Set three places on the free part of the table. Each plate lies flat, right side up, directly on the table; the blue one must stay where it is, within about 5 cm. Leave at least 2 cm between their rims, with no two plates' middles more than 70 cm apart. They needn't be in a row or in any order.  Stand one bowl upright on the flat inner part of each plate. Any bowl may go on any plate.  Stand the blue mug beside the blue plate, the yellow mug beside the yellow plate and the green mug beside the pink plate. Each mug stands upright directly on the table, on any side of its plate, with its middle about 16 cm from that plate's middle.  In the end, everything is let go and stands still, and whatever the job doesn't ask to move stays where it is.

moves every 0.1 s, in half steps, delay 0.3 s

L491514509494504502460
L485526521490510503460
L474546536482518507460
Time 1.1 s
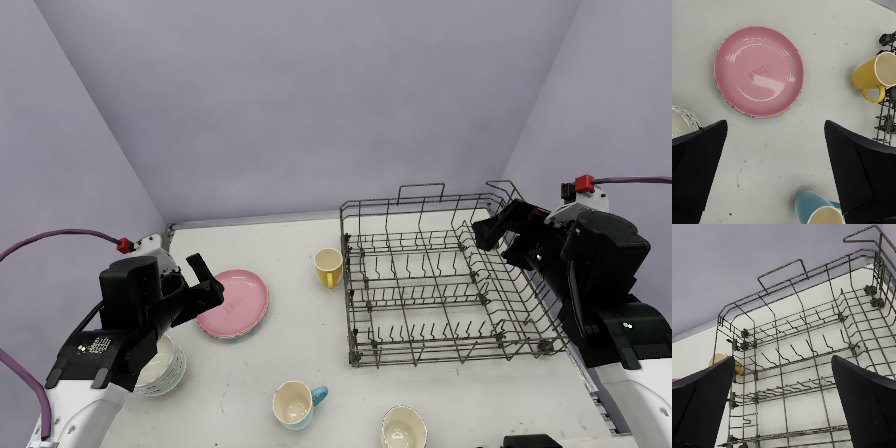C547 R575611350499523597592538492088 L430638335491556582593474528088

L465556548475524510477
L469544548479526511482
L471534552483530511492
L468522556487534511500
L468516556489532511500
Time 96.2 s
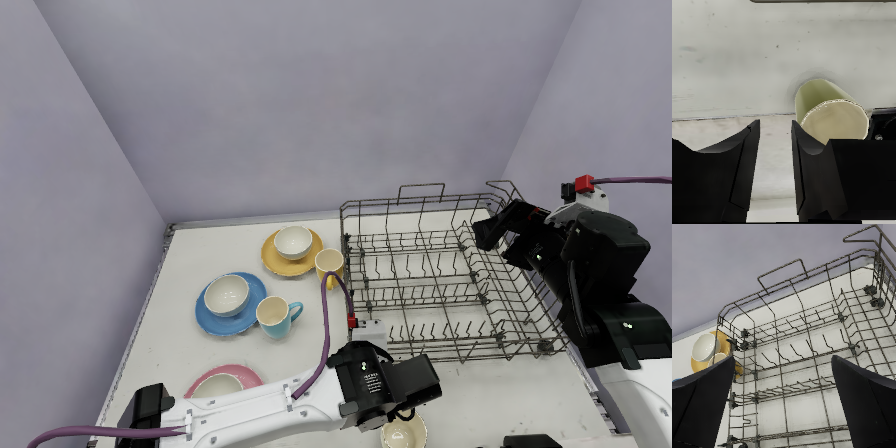C547 R575611350499523597592538492088 L513666291503592540600495504028

L511504489507494508500
L508502493507496508500
L506502492507496508500
L506502492507498508500
L509502491507498508500
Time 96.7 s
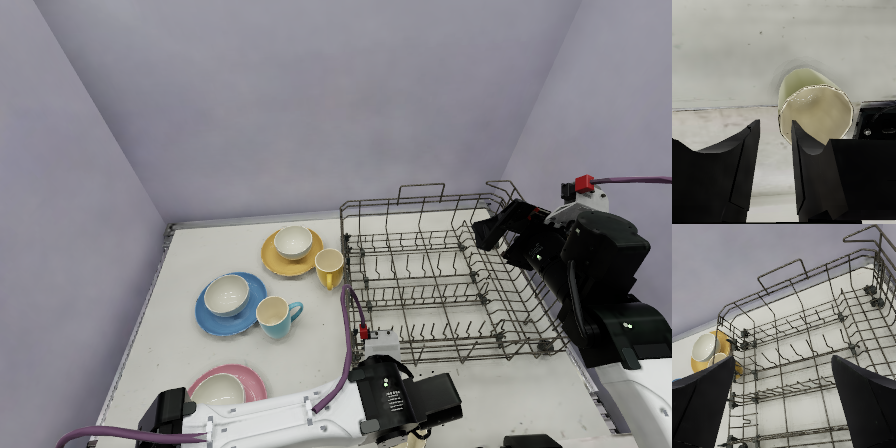C547 R575611350499523597592538492088 L518667286503592540600494506028

L504502492505498508500
L500502496505498508500
L496502502505496508500
L494502502505496508500
L496502502505498508500
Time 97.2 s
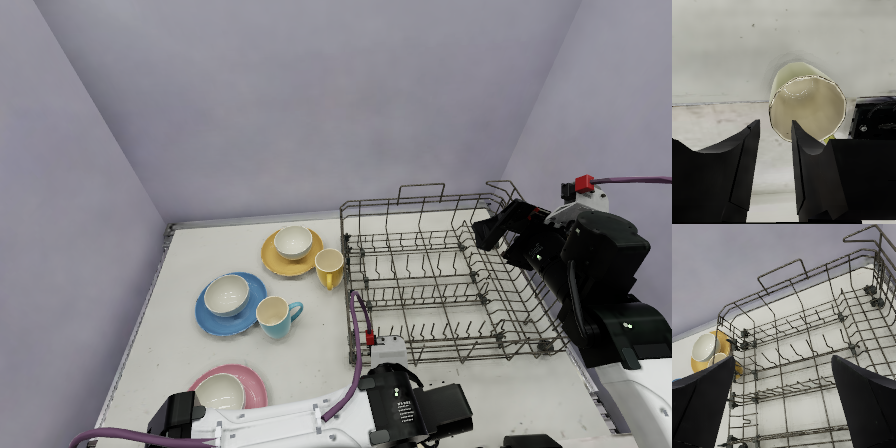C547 R575611350499523597592538492088 L521667284503591540600494506028

L496502502505498508500
L496502502505498508500
L494502502506500506500
L494500502
L496498502
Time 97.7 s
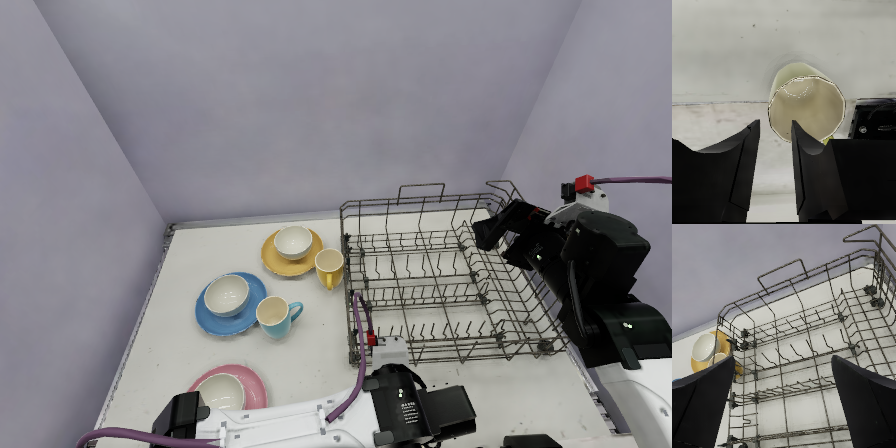C547 R575611350499523597592538492088 L521667284502591541600495507028

hold
hold
hold
hold
L500514494
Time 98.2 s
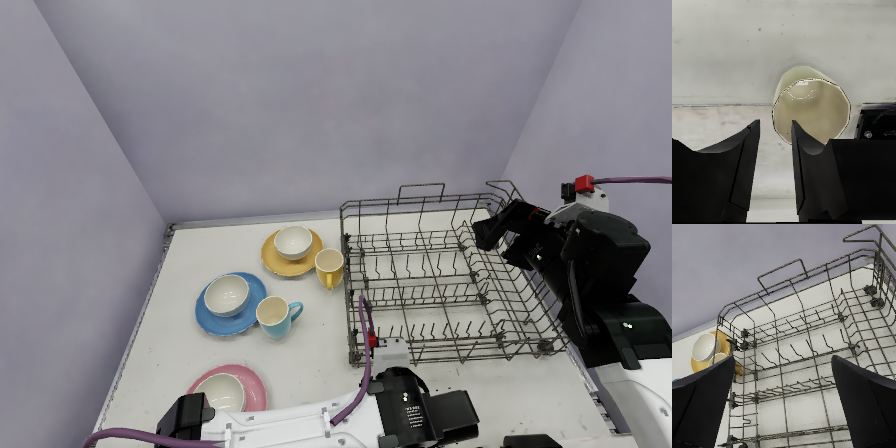C547 R575611350499523597592538492088 L520668284499590543600498507028

L499530490
L497550490
L495568490
L500558496
L508544501500498494500
L512524501501498492472
L510516501500498494472
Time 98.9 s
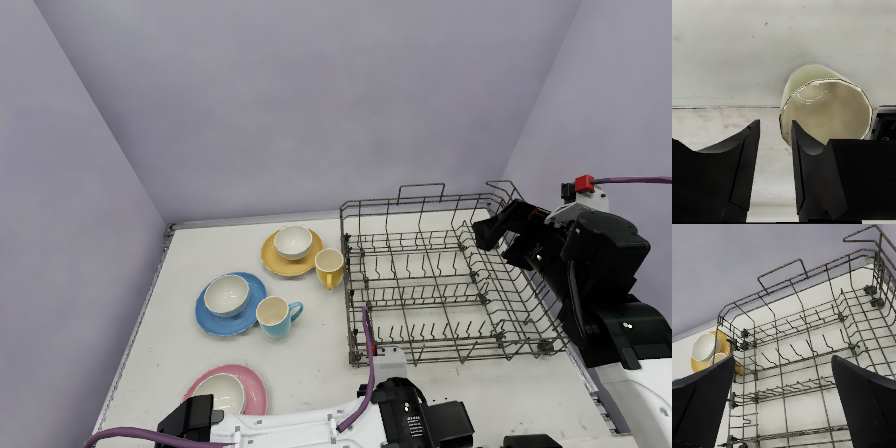C547 R575611350499523597592538492088 L518675283496590543600501507028

L504514500500500496482
L494514498
L492514497
L492514496
L492502499
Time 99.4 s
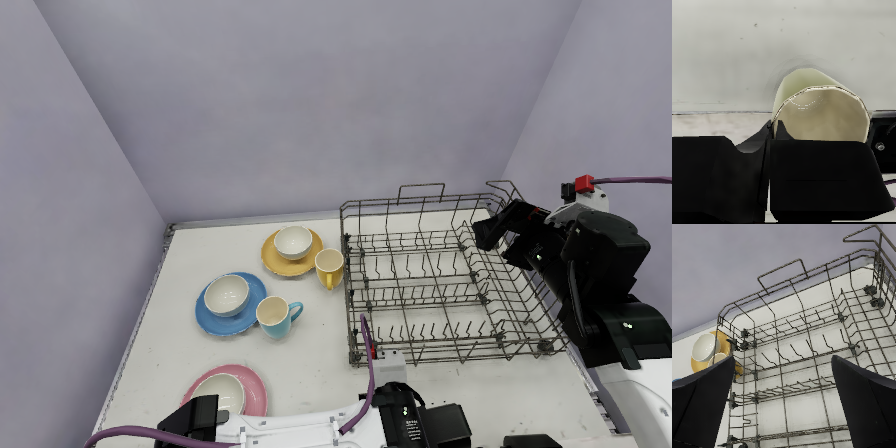C547 R575611350499523597592538492088 L520677283499590544600497508003

L494488502
L494472504
L496456506
L498448506
L504442506
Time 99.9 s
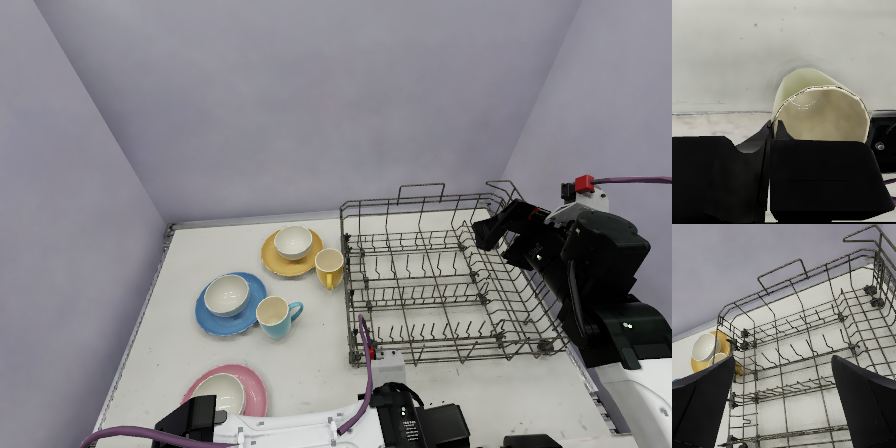C547 R575611350499523597592538492088 L520677283500590544600496508003

L512452507
L512464505
L512470505
L514474505498500494497
L516474505498500494497
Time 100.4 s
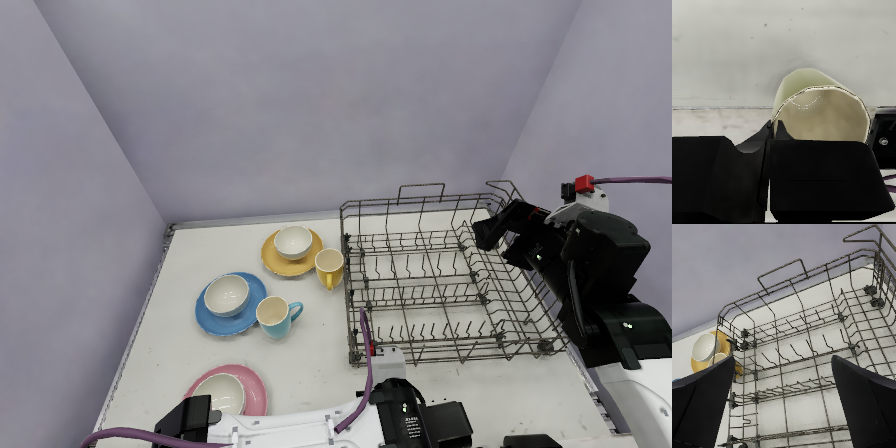C547 R575611350499523597592538492088 L518673283497590543600500507003

L518472505499500492497
L516476505499500492497
L510484503
L504494502
L502496502
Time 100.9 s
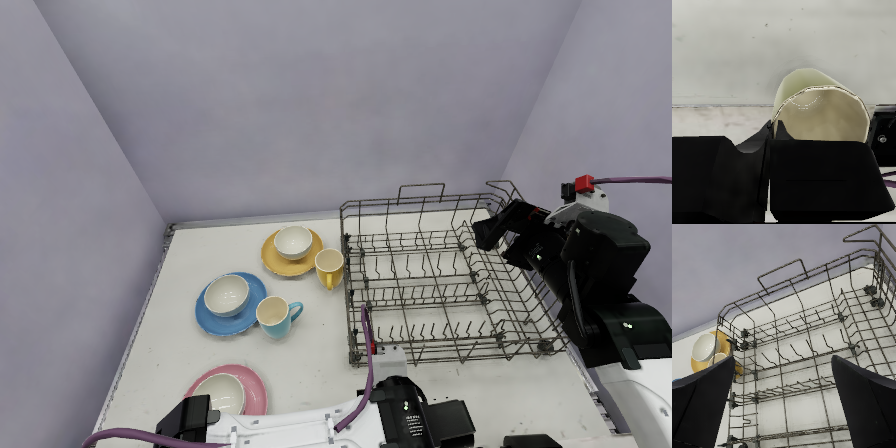C547 R575611350499523597592538492088 L518672283497590543600501507003

L502496502
hold
hold
hold
hold
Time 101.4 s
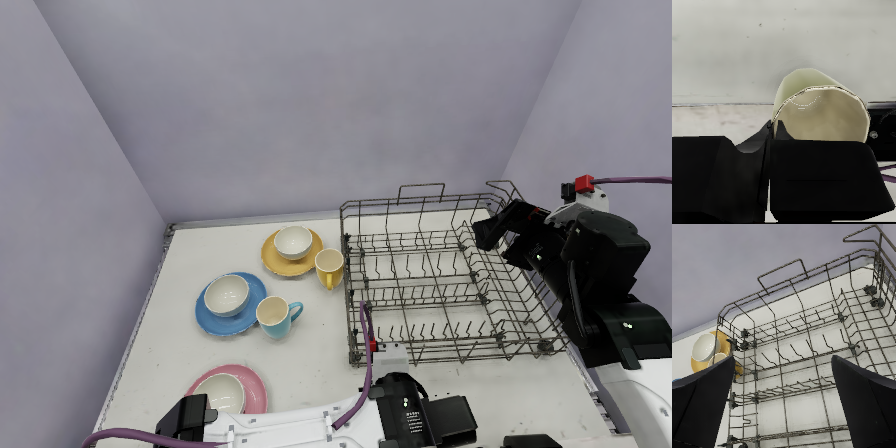C547 R575611350499523597592538492088 L520670283499590543600498507003

L481498509
L463496516
L436490528
L416484537
L418478537
L418482527
L417494513
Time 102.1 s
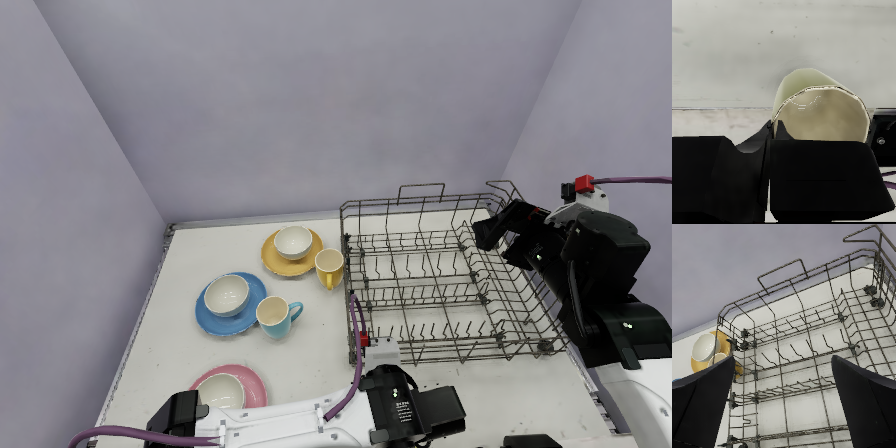C547 R575611350499523597592538492088 L514670286497591542600500508003

L412504502
L408506498
L410506498500504500497
L410510498
L438512496
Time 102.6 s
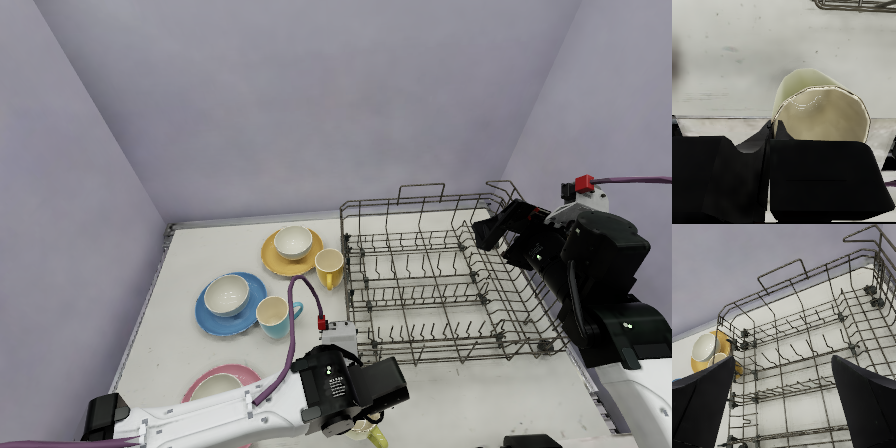C547 R575611350499523597592538492088 L497666291497591542600499509003

L438516498
L434516500
L414520501
L410524498
L422528497498506502497
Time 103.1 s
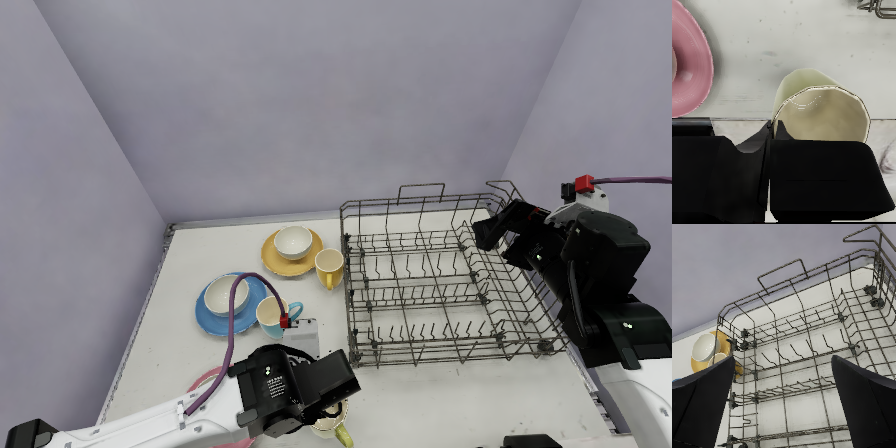C547 R575611350499523597592538492088 L483664291498590543600498509003

L440536494496508504497
L464546496496508504498
L484552497498508502497
L498552500498506500498
L502548502
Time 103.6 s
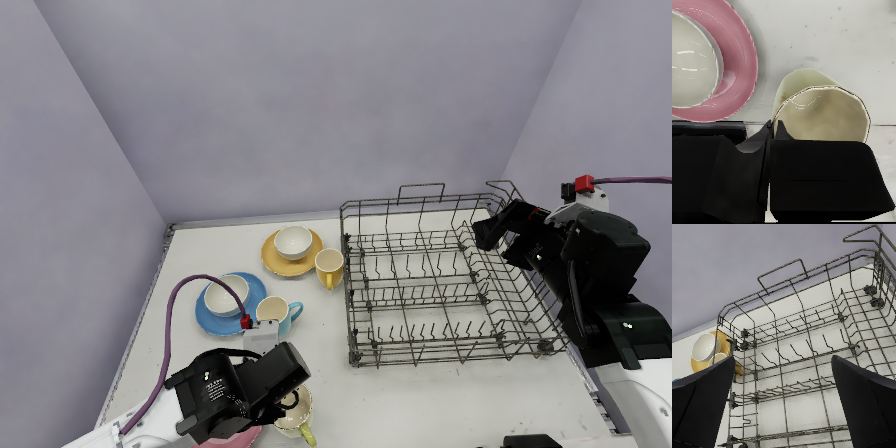C547 R575611350499523597592538492088 L466666292497591542599499510003

L506534504
L508532503
L508532501
L508536501
L506534500
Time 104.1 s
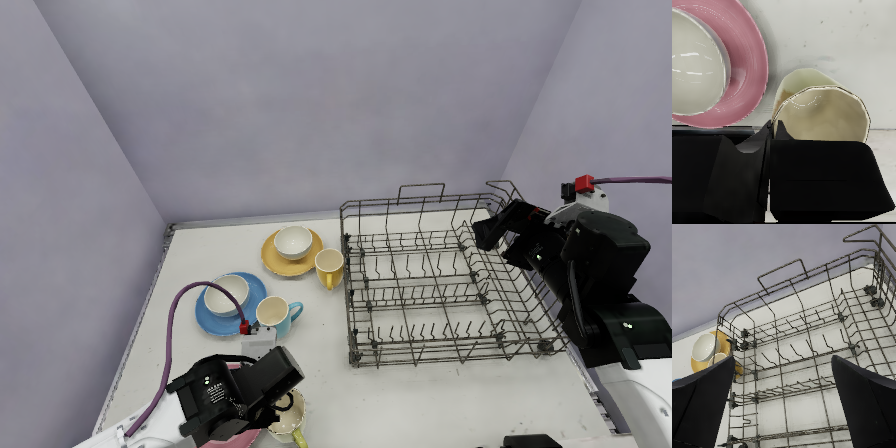C547 R575611350499523597592538492088 L463671291496591541600501508003

L506532500
L506530500
L506528500
L504524498
L504520498
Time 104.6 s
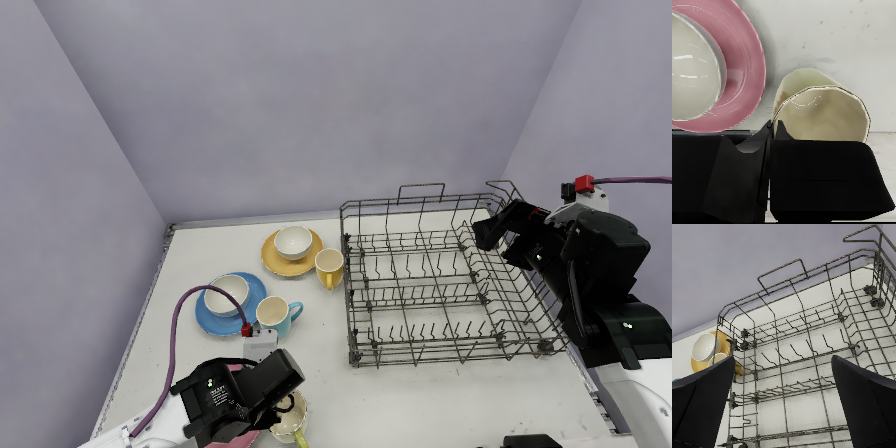C547 R575611350499523597592538492088 L464674292496591541600500508003

L504520498
L504520498
L504520498
L502518498
L504510500
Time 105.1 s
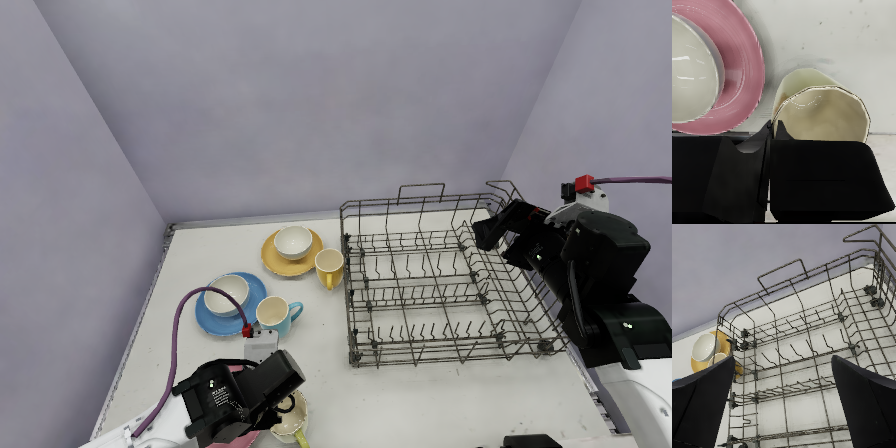C547 R575611350499523597592538492088 L464675292497591541600500507003

L504504500
hold
hold
hold
hold
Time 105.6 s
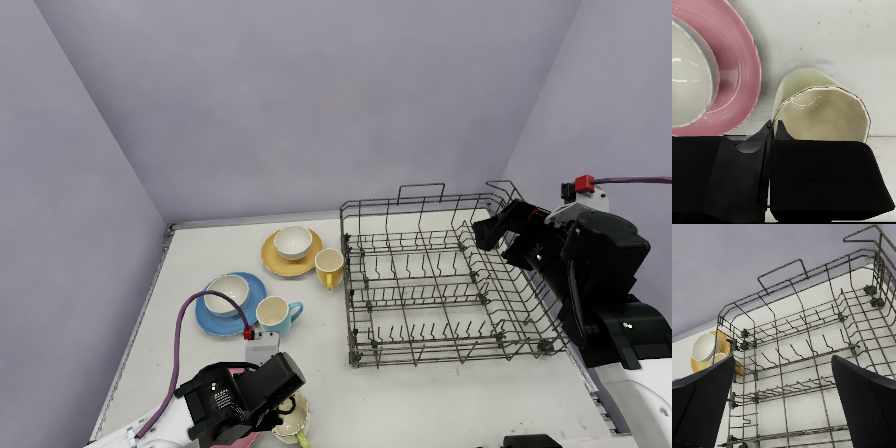C547 R575611350499523597592538492088 L464677292498591542600499507003

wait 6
L498502498500502502525
L498502498500502502525
L498502498500500502522
hold
hold
hold
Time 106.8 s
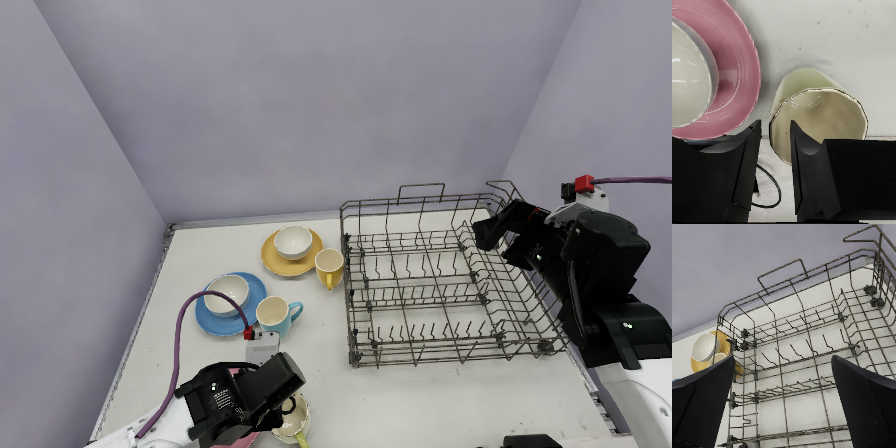C547 R575611350499523597592538492088 L464677292498591542600499507026

hold
L496478500
L496456500
L498420500500502500540
L504384504504504498540
L504376504508516497540
L496388500510526501523
L490408493510534505518
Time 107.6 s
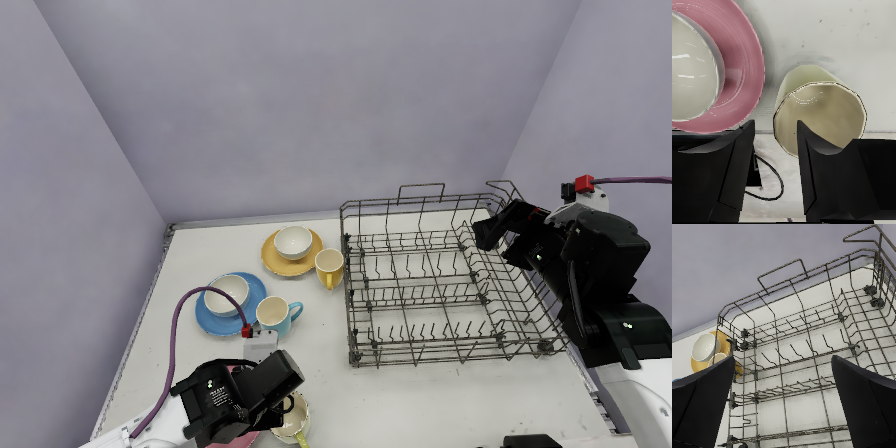C547 R575611350499523597592538492088 L464672292498591541600499507051

L490412493512538503508
L494422496512534501500
L496434496510530499500
L498456496506520500500
L500470496502514500500
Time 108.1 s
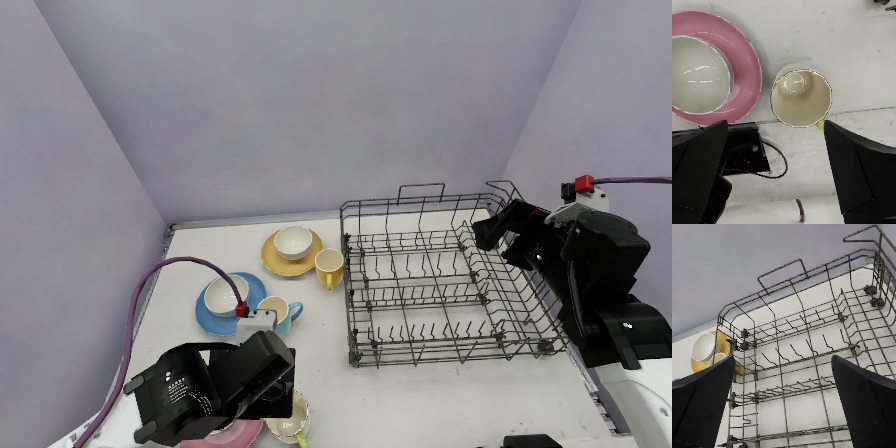C547 R575611350499523597592538492088 L465654293506588547600496494087

L502478496502510498500
L504478496502508498500
L506478498502506496500
L506478498502504496500
L506482500502504496500
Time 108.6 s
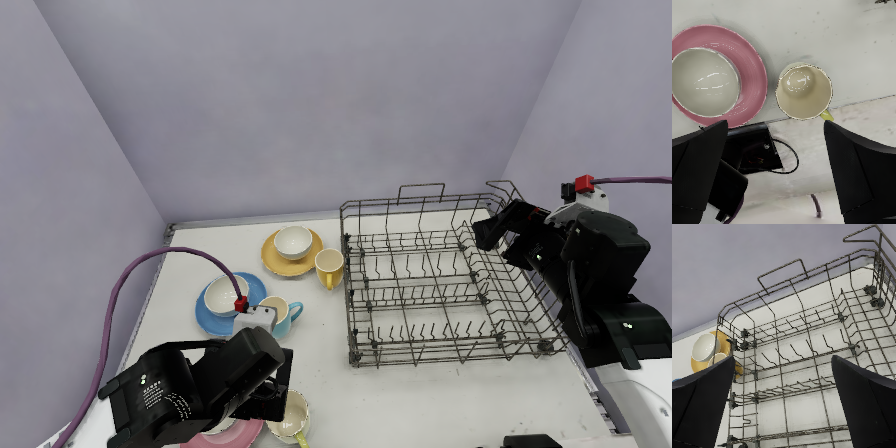C547 R575611350499523597592538492088 L464650293509587548599498485087

L504490498
hold
hold
hold
hold
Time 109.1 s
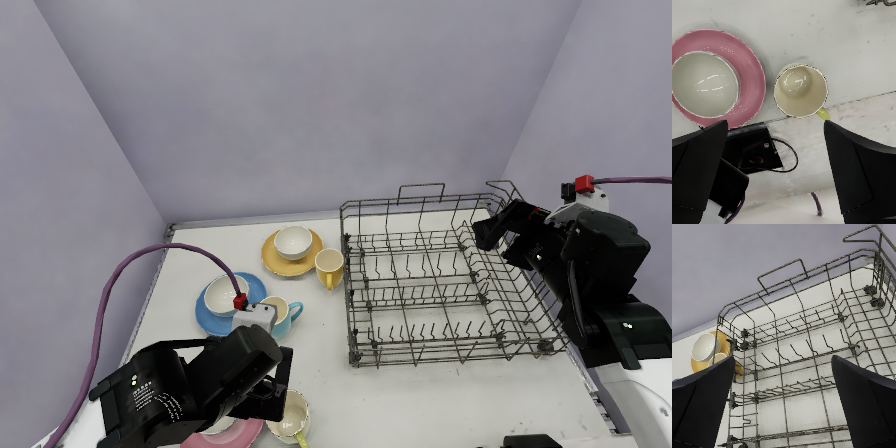C547 R575611350499523597592538492088 L465647293511586549599497483087

hold
hold
hold
hold
hold
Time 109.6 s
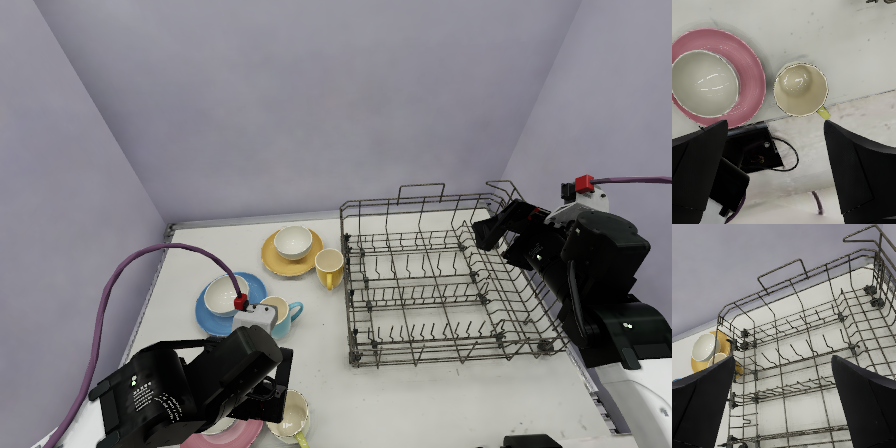C547 R575611350499523597592538492088 L465647292511586549598497483087

hold
hold
hold
hold
hold
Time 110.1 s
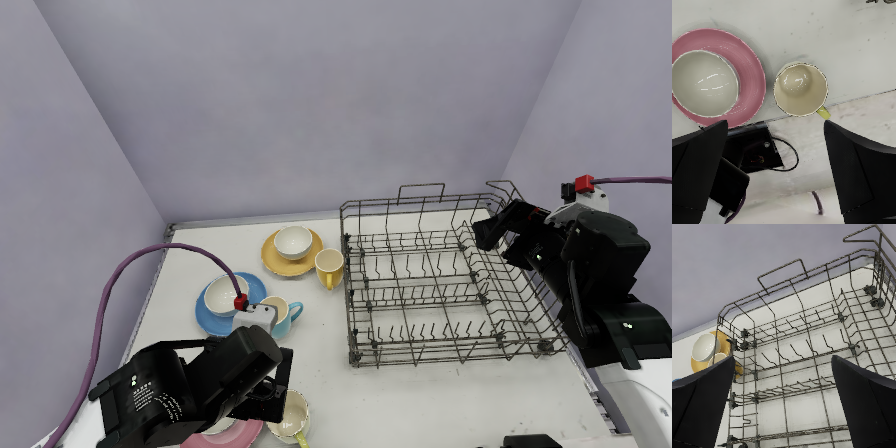C547 R575611350499523597592538492088 L465647292511586549598497483087

hold
hold
hold
hold
hold
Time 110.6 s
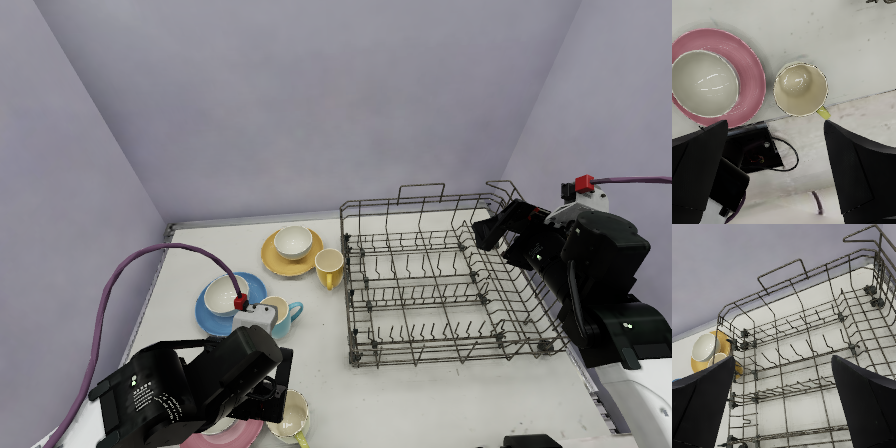C547 R575611350499523597592538492088 L465647292511586549598497483087

done
